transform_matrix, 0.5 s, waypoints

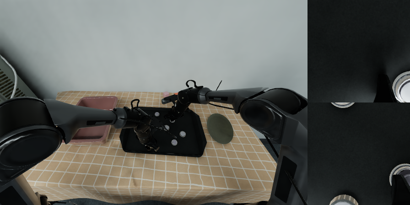R 404 -104 29, 23 11 -97, 44 -90 0, 18. L 260 37 16, 10 -10 -99, -71 -70 0, 42. Camera -2 13 534, 73 -1 -68, -1 -100 0
right matrix: 0.867 0.440 0.235 0.404 0.426 -0.898 0.112 -0.104 0.260 0.003 -0.966 0.029; gripper: 0.018
left matrix: 0.694 -0.713 0.100 0.260 -0.705 -0.701 -0.102 0.037 0.143 0.000 -0.990 0.016; gripper: 0.042

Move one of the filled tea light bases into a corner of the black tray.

right matrix: 0.866 0.441 0.235 0.404 0.426 -0.898 0.112 -0.104 0.260 0.003 -0.966 0.040; gripper: 0.031
left matrix: 0.691 -0.716 0.101 0.262 -0.708 -0.698 -0.107 0.037 0.147 0.002 -0.989 0.029; gripper: 0.019
